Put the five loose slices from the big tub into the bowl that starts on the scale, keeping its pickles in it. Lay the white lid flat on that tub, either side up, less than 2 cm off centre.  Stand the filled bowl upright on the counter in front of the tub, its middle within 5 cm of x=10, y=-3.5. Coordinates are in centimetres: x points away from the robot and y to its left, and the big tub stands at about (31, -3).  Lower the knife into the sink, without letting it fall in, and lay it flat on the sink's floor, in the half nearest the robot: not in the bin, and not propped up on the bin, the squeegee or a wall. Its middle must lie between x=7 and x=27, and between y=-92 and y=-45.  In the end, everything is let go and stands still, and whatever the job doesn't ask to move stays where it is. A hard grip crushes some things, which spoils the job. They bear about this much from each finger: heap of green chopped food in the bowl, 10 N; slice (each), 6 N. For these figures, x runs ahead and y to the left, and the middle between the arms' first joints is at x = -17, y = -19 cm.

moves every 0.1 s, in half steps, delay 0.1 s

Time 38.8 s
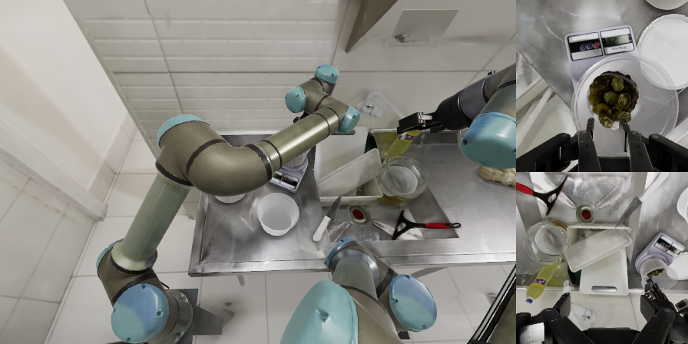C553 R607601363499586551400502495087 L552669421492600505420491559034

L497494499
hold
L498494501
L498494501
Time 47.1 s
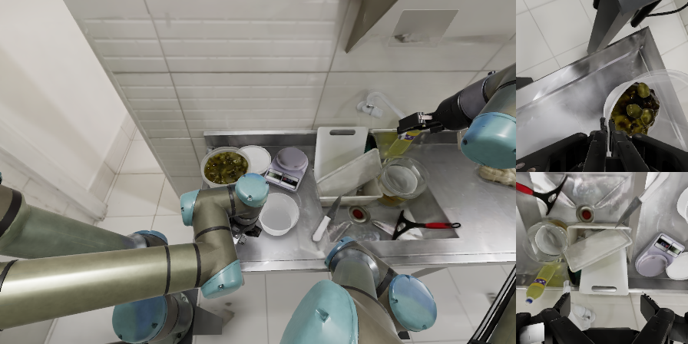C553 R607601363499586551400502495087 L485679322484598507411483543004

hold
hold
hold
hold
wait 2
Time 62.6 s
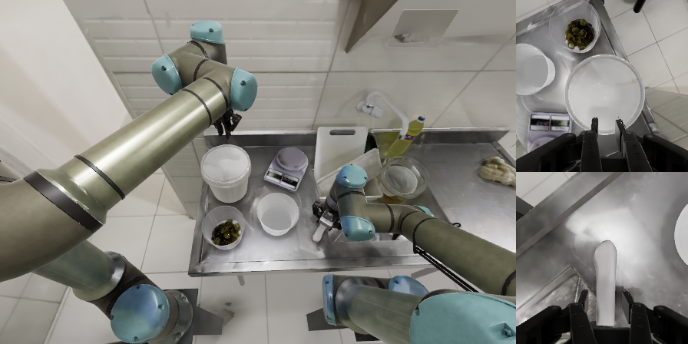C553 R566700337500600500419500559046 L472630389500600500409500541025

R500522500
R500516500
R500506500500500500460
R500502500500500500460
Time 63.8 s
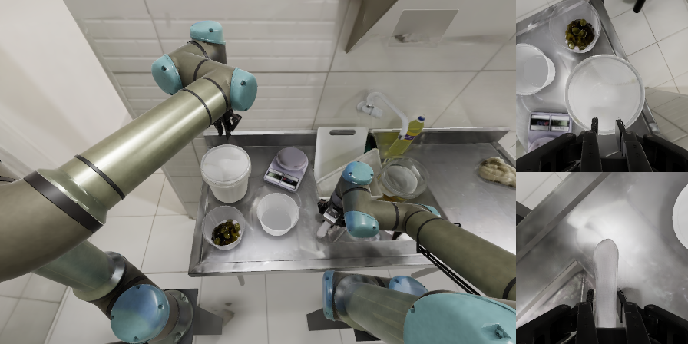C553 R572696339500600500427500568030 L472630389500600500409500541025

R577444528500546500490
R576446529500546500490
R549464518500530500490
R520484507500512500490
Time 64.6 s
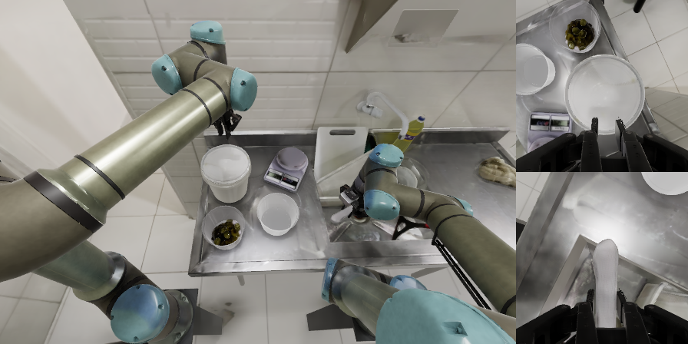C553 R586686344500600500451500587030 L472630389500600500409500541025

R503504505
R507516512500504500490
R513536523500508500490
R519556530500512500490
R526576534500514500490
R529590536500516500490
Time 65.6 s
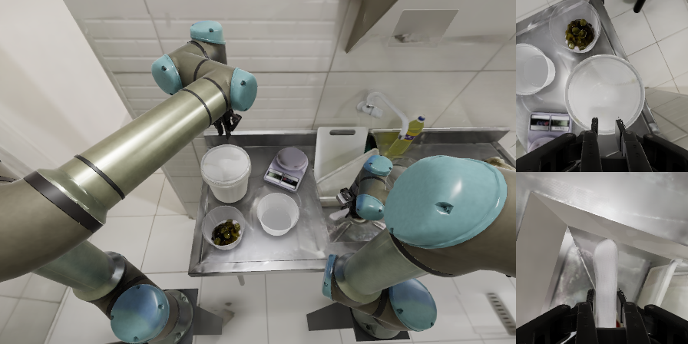C553 R594711355500600500466500594030 L472630389500600500409500541025

R523618496500520500490
R516612489500522500490
R512604480498520501490
R506592474498518501490
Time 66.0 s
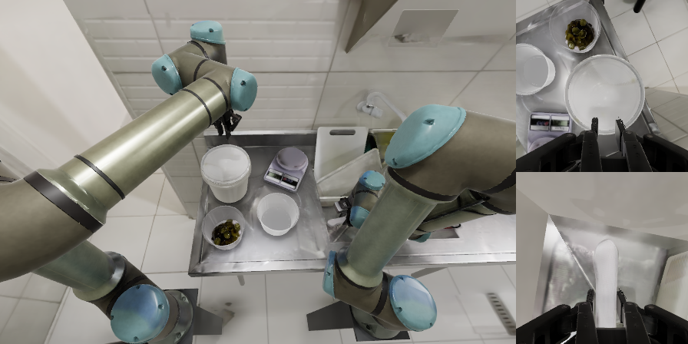C553 R599731355500600501478499598030 L472630389500600500409500541025

R504578470498514501490
R501562472500512500490
R499546478500510500490
R498528485500508500490
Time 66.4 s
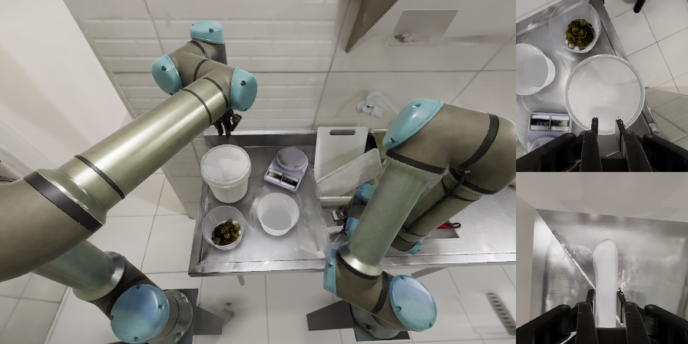C553 R600744351500600500487500599030 L472630389500600500409500541025

R498512492
R500504496
hold
hold
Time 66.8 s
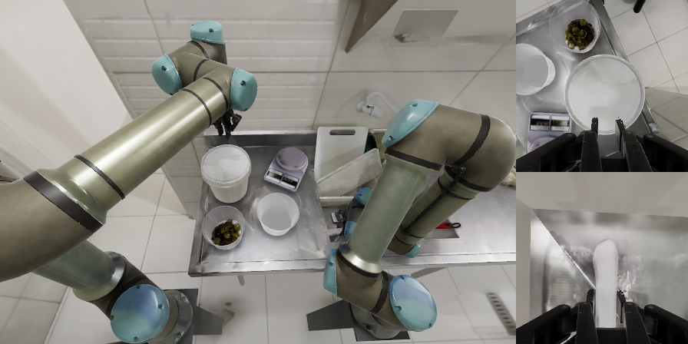C553 R599747349500600500490500599030 L472630389500600500409500541025

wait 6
R500506500
R500514500
R500516500
R501512502
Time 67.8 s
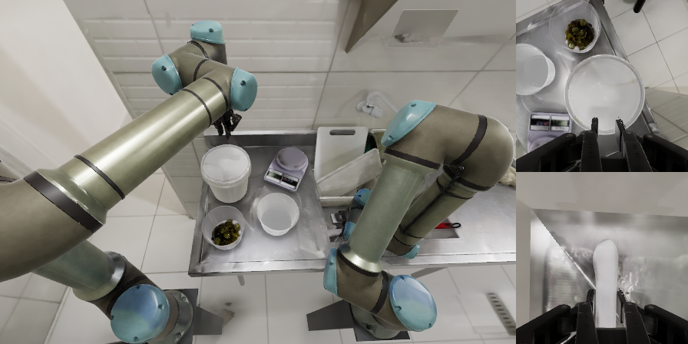C553 R599748349500600500490500599030 L472630389500600500409500541025

R501504502500500500518
R501500502500500500518
R501496502500500500518
R501494502500500500510
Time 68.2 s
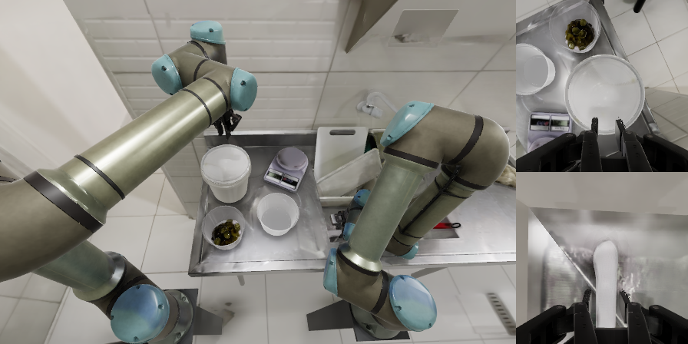C553 R599749349500600500490500599043 L472630389500600500409500541025

R501464502
R501434502
R502394503
R502378503
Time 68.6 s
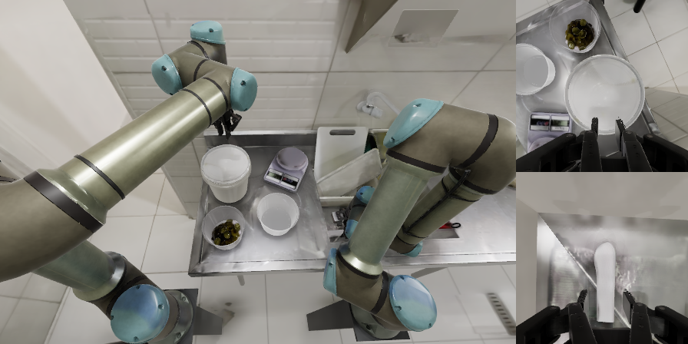C553 R599742349500600500490500599048 L472630389500600500409500541025

R502364503
R501366502
R502364503
R501366502
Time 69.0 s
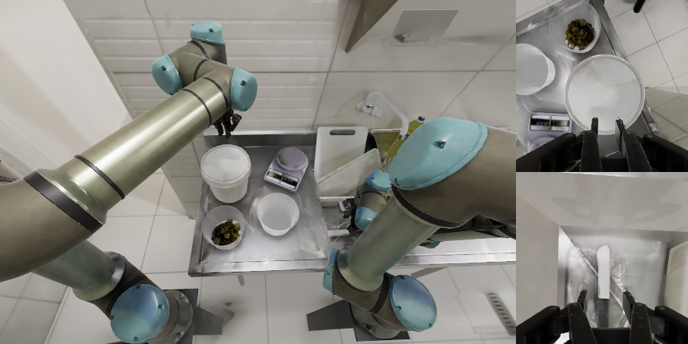C553 R599719349499600499490500599048 L472630389500600500409500541025

R502364503
R501366502
R501412502
R501460502
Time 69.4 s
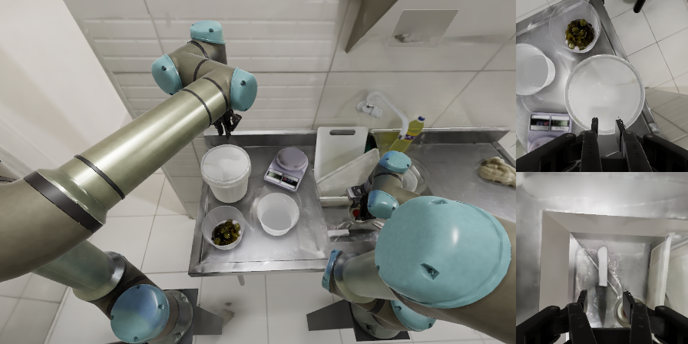C553 R599696349500600500490500599048 L472630389500600500409500541025

hold
hold
hold
hold
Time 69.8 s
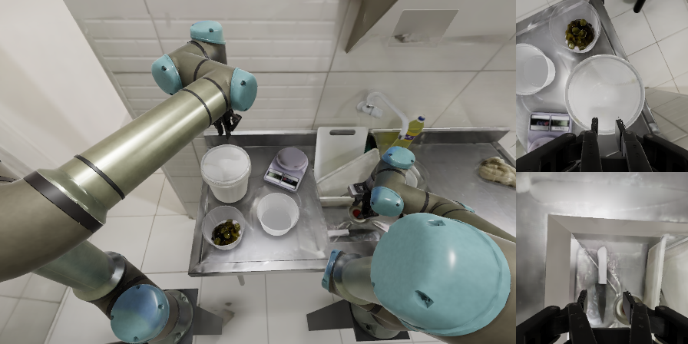C553 R599693349500600500490500599048 L472630389500600500409500541025

hold
hold
hold
hold
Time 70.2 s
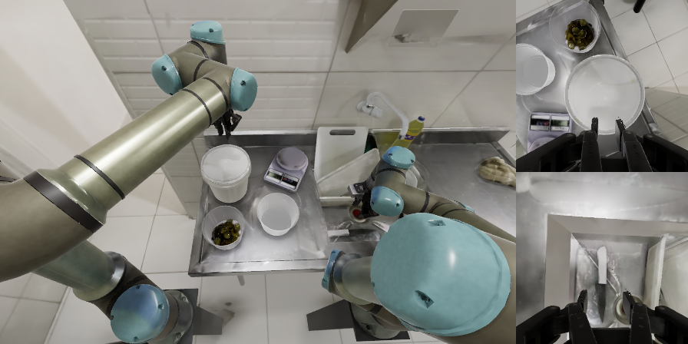C553 R599693349500600500490500599048 L472630389500600500409500541025

hold
hold
hold
hold
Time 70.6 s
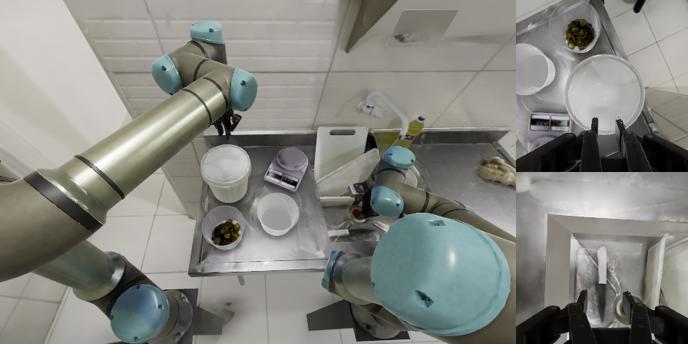C553 R599693349500600500490500599048 L472630389500600500409500541025

done
